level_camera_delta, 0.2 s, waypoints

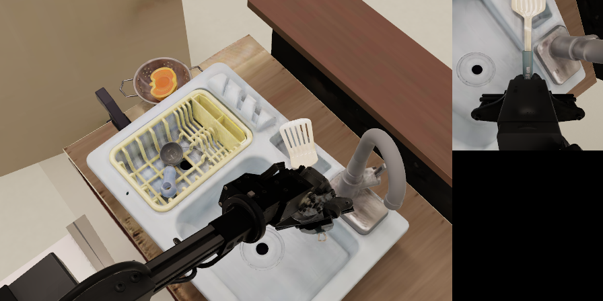R 120 637 242, 32 94 14, 93 -34 13, 13. Camera 746, 0 88 48, 100 0 0

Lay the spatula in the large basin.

R485497475498491507487
